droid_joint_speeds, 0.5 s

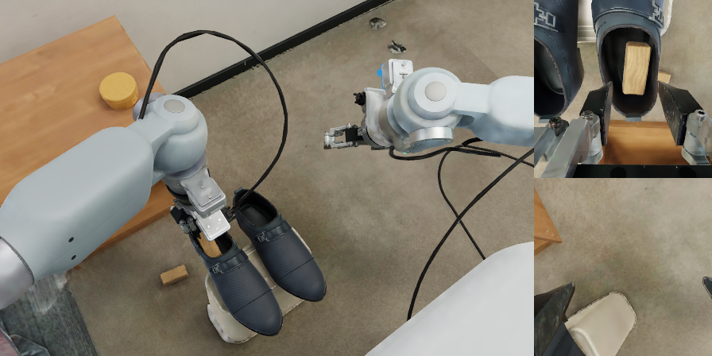R joints 19 7 -59 126 154 -11 68, 411 -311 423, 36 -1 -93, -48 -86 -18, 101. L joints -45 -73 88 -91 -13 -23 69, 427 13 407, -10 0 -99, -2 100 1, 37. Camera 121 86 1202, 37 -26 -89, -56 -83 0

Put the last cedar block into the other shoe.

[0.00, 0.00, 0.00, 0.00, 0.00, 0.00, 0.00, 0.00, -0.03, 0.01, 0.00, 0.00, -0.03, -0.01, 0.01, 0.64]
